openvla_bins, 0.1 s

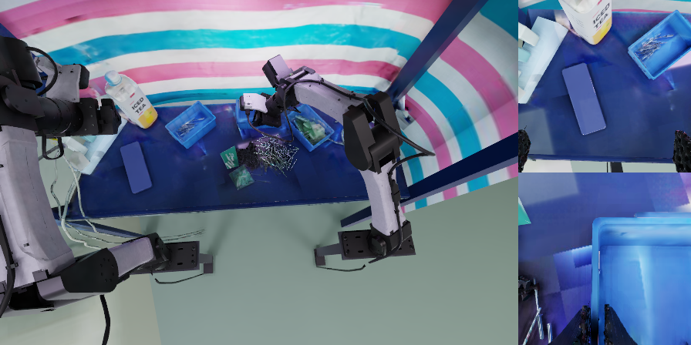R -10 -164 857, -54 32 78, -7 -94 34, 12. L -347 -110 553, -4 -14 99, 100 -7 3, 91. Camera 798, 0 -32 -95

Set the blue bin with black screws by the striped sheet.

128 126 120 128 128 128 88 133 127 137 131 130 135 211
